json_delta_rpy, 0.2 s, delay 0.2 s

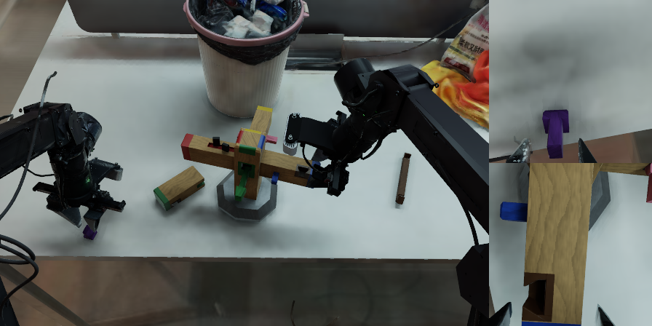R 400 -107 144, 6 35 -93, 98 -19 -1, 55. L 315 330 39, -24 6 -97, -19 -98 -1, 30. Camera -2 12 716, 58 2 -81, 6 -100 2

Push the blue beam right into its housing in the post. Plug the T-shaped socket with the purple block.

{"right": {"grip": 0.64}, "left": {"grip": 0.33}}
